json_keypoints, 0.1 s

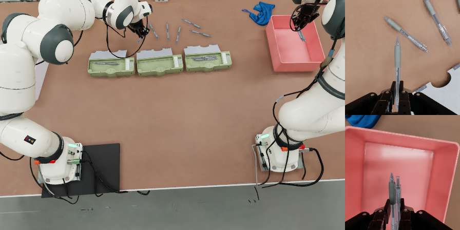R 576 -718 150, -2 -10 -99, 10 -99 10, 20. L 627 131 77, 14 -8 -99, -46 -89 1, 10. Camera -247 -3 1105, 35 -2 -94, -5 -100 0
{"right": {"points": [578.6, -705.9, 269.7, 574.3, -698.2, 148.4, 578.2, -738.1, 152.4]}, "left": {"points": [610.9, 141.1, 195.1, 620.6, 117.8, 76.8, 634.4, 144.2, 76.5]}}

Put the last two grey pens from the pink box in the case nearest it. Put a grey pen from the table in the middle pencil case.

{"right": {"points": [559.7, -669.5, 287.2, 553.1, -673.5, 167.0, 558.0, -693.0, 169.0]}, "left": {"points": [590.3, 136.2, 204.9, 602.6, 119.3, 86.3, 614.7, 135.5, 87.0]}}
